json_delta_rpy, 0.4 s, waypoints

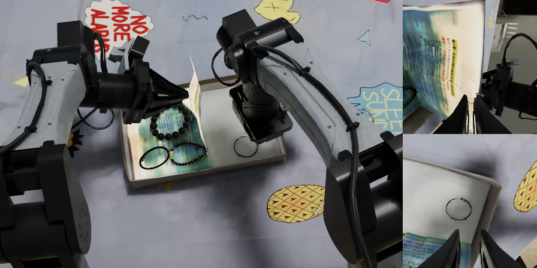R 344 -53 357, -5 -1 -100, -92 -38 5, 23. L 394 79 411, 11 -90 -42, 12 -41 91, 8. Camera 0 18 1122, 41 3 -91, -3 -100 -5

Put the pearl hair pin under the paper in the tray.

{"right": {"position": {"x": -90.6, "y": -105.8, "z": 1.4}, "rotation": {"roll": -1.0, "pitch": -2.7, "yaw": 18.8}, "grip": 0.25}, "left": {"position": {"x": -0.1, "y": 0.0, "z": -0.1}, "grip": 0.03}}
